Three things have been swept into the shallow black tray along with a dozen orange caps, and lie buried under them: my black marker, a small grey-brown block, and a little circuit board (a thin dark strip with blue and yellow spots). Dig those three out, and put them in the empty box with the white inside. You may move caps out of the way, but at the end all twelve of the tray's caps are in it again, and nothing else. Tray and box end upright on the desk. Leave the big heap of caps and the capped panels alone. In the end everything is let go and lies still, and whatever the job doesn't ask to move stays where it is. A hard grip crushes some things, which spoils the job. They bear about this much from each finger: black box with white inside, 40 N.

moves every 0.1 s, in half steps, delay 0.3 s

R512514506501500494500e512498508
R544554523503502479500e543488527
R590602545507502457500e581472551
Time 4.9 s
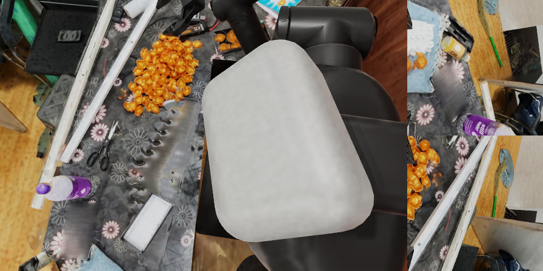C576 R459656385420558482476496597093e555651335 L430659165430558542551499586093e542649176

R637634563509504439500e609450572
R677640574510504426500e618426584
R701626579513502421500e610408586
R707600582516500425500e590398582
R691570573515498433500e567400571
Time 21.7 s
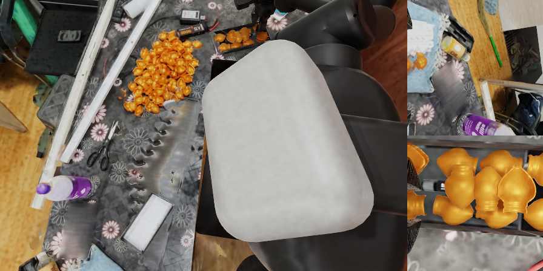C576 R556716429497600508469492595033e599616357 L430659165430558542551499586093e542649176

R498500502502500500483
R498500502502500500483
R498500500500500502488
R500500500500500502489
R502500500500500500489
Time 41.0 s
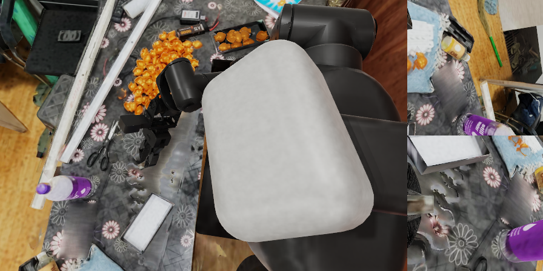C576 R446699271460571442443530576023e544651336 L430659165430558542551499586093e542649176

R520512415520474508490e436488480
R518514434520478508490e443486482
R518514451521480510490e449486485
R516514463519482510490e456486487
R514514472516484509490e465488490
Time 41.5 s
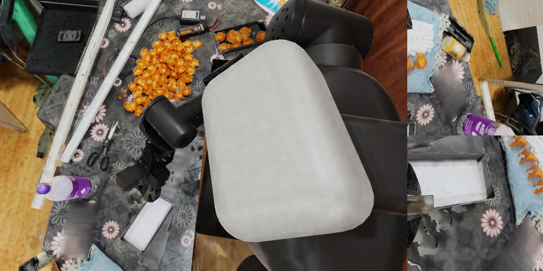C576 R450701245468578446425514565023e527649331 L430659165430558542551499586093e542649176

R509512484514488507490e471490490
R506508488512492506490e478492493
R503506495507496503490e487494495
Re494498499
hold
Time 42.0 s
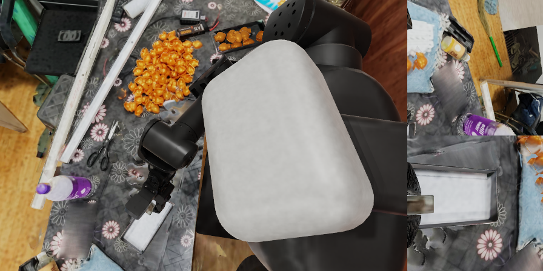C576 R453705237468583454417499556023e518646328 L430659165430558542551499586093e542649176

hold
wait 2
R499512506506502499490
R500522510512502499490
R500526510514502499490
R500520508512504499490
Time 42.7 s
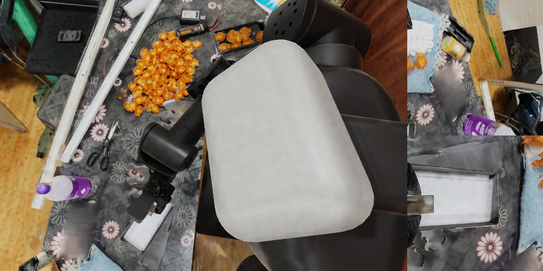C576 R453706237468584456416497555023e517646327 L430659165430558542551499586093e542649176

R501522504506502501490
R503526497e486492511
R505534503e486490518
R494524512
R501520504
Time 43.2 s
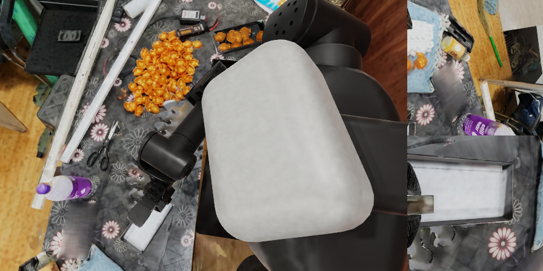C576 R453711238467587464417492556023e515646323 L430659165430558542551499586093e542649176

R502522502
R503516503
R503508503e491494506
R502502502500500498514e491494506
R497502505502500500507
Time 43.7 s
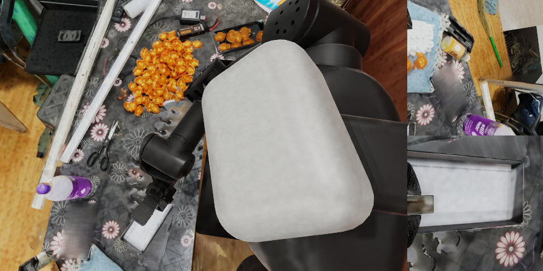C576 R453717239467588465418492556023e514645326 L430659165430558542551499586093e542649176

R498502502500500500505
hold
hold
hold
R501462506
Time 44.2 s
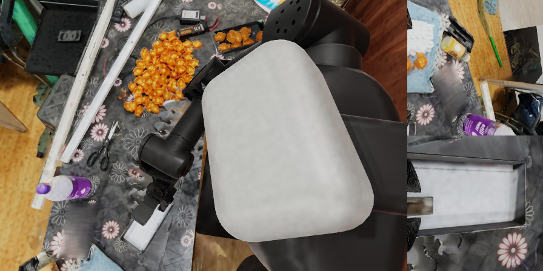C576 R453717239468588464417492556030e513644326 L430659165430558542551499586093e542649176

R504422509
R510406533
R524416562
R534430585e508484578
R534430585e491464596
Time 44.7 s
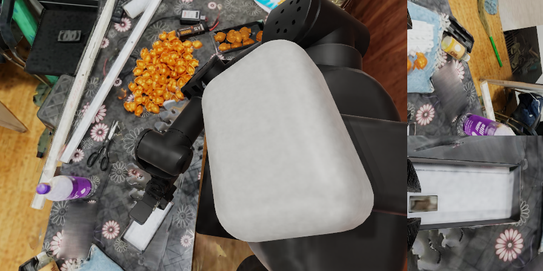C576 R454708242468588465417492555030e513644329 L430659165430558542551499586093e542649176

R528428596
R522426597
R529430590e508452590
R527430592e513440593
R527430592
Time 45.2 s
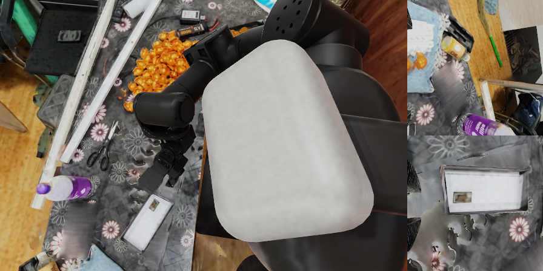C576 R465690262469588464417494555030e516638348 L430659165430558542551499586093e542649176

R529430590
R531430589e541406597
R533432589e555390598
R515460558
R498486519
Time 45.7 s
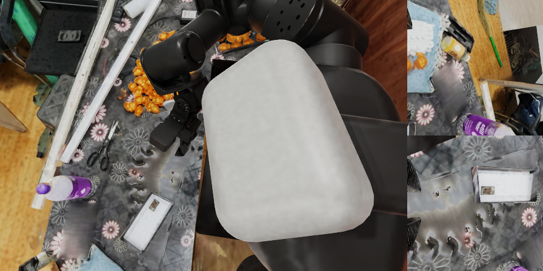C576 R474672285469588464417494556030e522624370 L430659165430558542551499586093e542649176

hold
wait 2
R511508502499502494500e500496502
R537528508497510476500e510486510
R572556518494520454500e525474519
R592572534490534439500e541460528
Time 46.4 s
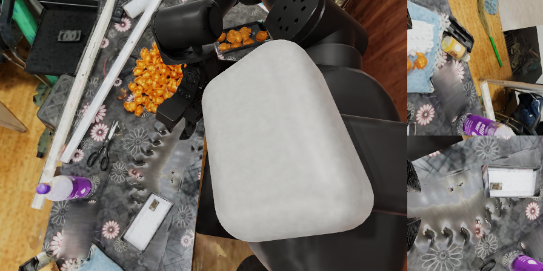C576 R477666294468588464418493556030e529610382 L430659165430558542551499586093e542649176

R606578550487550425500e555444533
R604582571488568419500e563432533
R590584598494588419500e570422529
R575590639502604428500e573412522
R563596687513616440500e575404516
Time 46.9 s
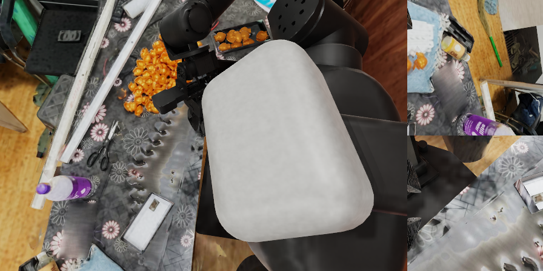C576 R498679300502591458447537576030e538601387 L430659165430558542551499586093e542649176

R568596743528620451500e571402504
R586580788541616462500e565404496
R615552814549604472500e557406487
R586522688531556485500e531446491
R593500676532548489500e526454488
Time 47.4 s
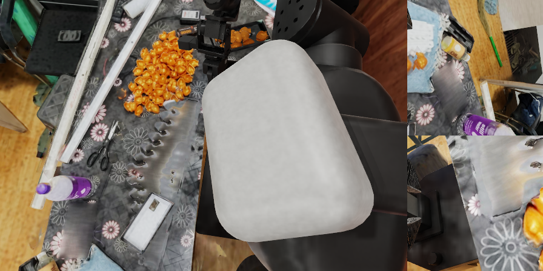C576 R513701346504590457556533576030e555578392 L430659165430558542551499586093e542649176

R607482707539558493500e529446483
R631468724546552487500e529444481
R587472620525528492500e514468489
R536488541508510498500e505488495
R512498508
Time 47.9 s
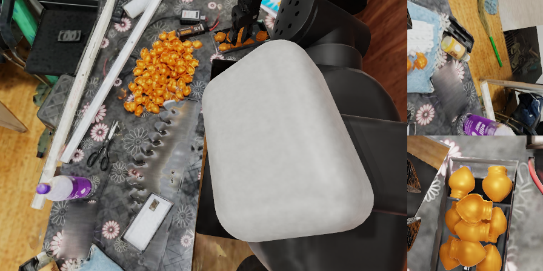C576 R537703406498600493594504535030e565562389 L430659165430558542551499586093e542649176

R504502499
hold
hold
R502512500
R502522498
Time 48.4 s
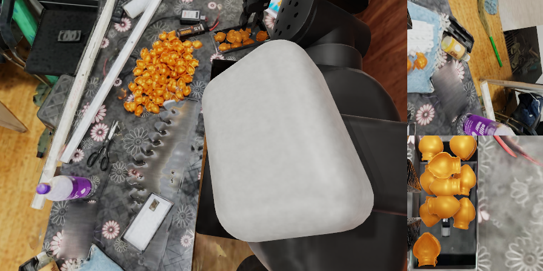C576 R544701416500600500596500527030e566559387 L430659165430558542551499586093e542649176

R503526495
R503524497
R503522497
R503520497
R505516497
R504516499
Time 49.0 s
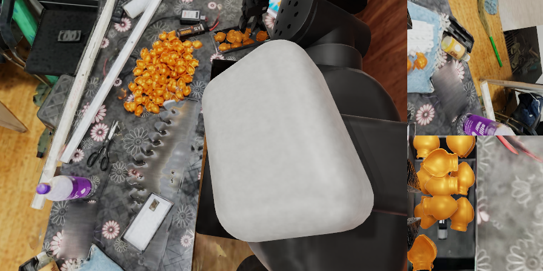C576 R544706416499600500596500527030e565562388 L430659165430558542551499586093e542649176

R503516497
R503514497
R504512499
R504512499
R504512499
